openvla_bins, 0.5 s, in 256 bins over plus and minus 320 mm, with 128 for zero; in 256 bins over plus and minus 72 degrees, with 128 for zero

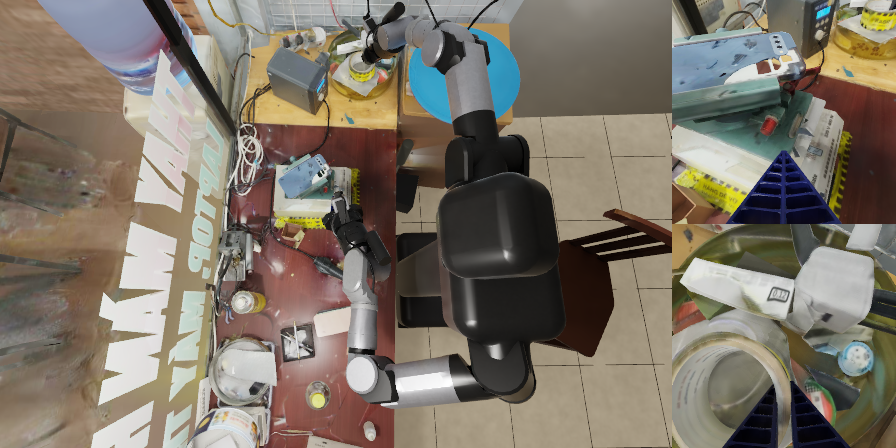R 131 -617 1272, -26 -23 94, 86 -50 11, 12. L -6 -81 1072, -31 -70 64, 94 -35 8, 0. Camera 1220, 0 -22 -98

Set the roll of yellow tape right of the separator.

127 131 115 134 123 127 0 128 128 128 128 128 128 0
